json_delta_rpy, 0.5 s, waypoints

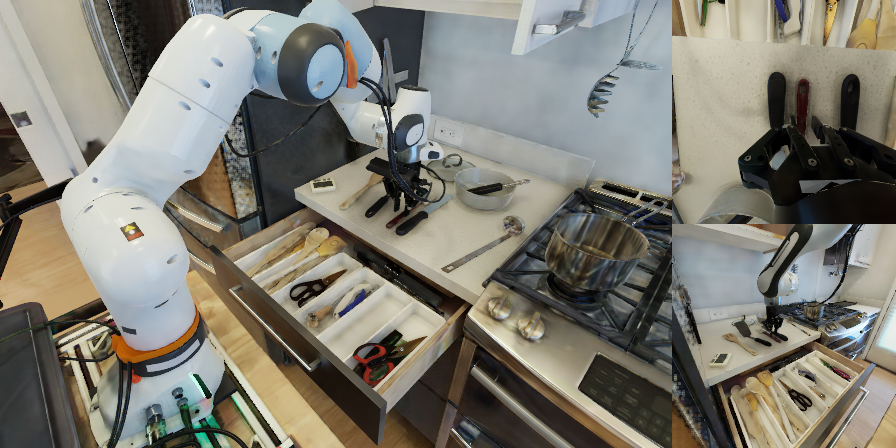R 682 83 30, -2 0 -100, -11 99 0, 32. Camera -34 -491 652, 51 62 -60, 76 -65 -3

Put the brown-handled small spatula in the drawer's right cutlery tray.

{"arm": {"position": {"x": 12.9, "y": 0.9, "z": -18.4}, "rotation": {"roll": -0.2, "pitch": -0.7, "yaw": -0.2}}}
